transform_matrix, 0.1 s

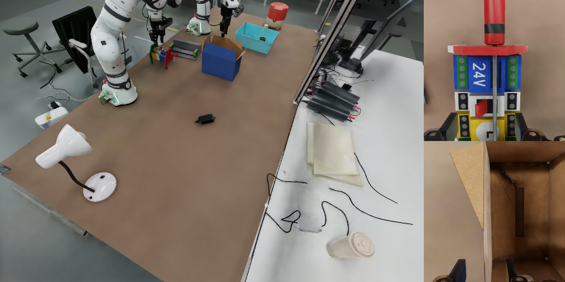R 370 108 243, 2 0 -100, 3 -100 0, 43. L -31 -91 150, 0 -1 -100, -1 -100 1, 61. Camera 844 -1147 858, -21 55 -81, 90 44 6
right matrix: 0.999 0.032 0.020 0.370 0.032 -0.999 -0.003 0.108 0.020 0.003 -1.000 0.243; gripper: 0.043
left matrix: 1.000 -0.014 0.000 -0.031 -0.014 -1.000 -0.007 -0.091 0.000 0.007 -1.000 0.150; gripper: 0.061

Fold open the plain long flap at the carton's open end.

right matrix: 0.999 0.033 0.000 0.370 0.033 -0.998 -0.058 0.063 -0.002 0.058 -0.998 0.253; gripper: 0.045
left matrix: 1.000 -0.015 0.001 -0.031 -0.015 -1.000 -0.008 -0.091 0.001 0.008 -1.000 0.150
